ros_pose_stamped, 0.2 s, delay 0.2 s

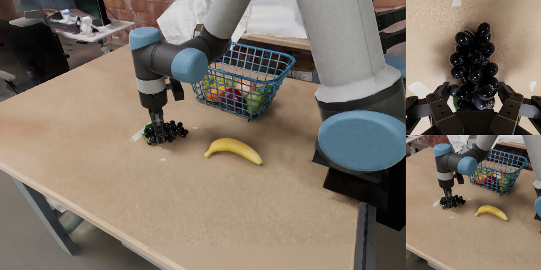R 499 94 24, 0 0 -100, -70 71 0, 70. Camera 74 559 511, 39 -67 -63, -87 -49 -1
pose: {position: {x: 0.4986, y: 0.0945, z: 0.0243}, orientation: {x: -0.378, y: 0.926, z: 0.000, w: 0.002}}
gripper: {position: 0.0695}

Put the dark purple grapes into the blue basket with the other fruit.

pose: {position: {x: 0.4980, y: 0.0937, z: 0.0276}, orientation: {x: -0.378, y: 0.926, z: -0.001, w: -0.001}}
gripper: {position: 0.0203}
